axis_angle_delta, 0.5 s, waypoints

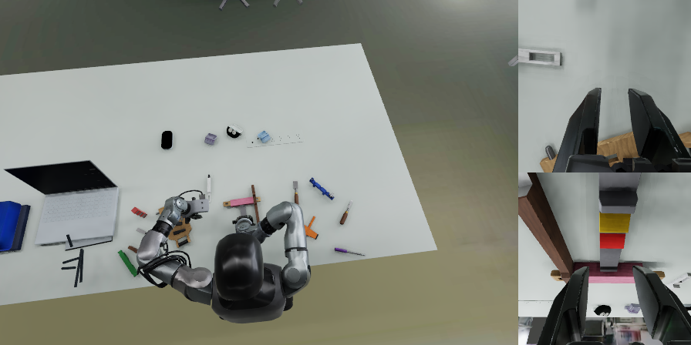R 245 14 50, 50 3 -87, -8 100 -1, 37. L 276 194 45, -1 -35 -94, -100 -5 3, 23. Camera 24 -35 1083, 38 -3 -93, -7 -100 0

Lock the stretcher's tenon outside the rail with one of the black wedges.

right position: 0.0 0.0 0.0; rotation: 0.04 0.32 0.95 0.1; gripper: 3.7
left position: -2.7 9.9 0.1; rotation: 0.99 -0.05 -0.16 17.6; gripper: 2.3
